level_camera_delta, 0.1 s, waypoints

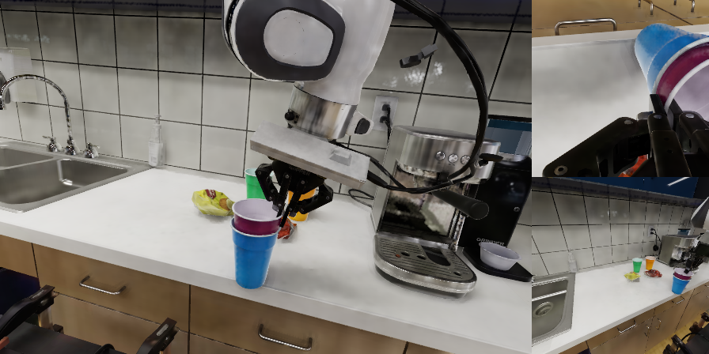R 46 191 411, -15 96 23, -95 -20 23, 5. Camera 329, 3 28 96, 100 -10 0

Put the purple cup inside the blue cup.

R500500500501500499535
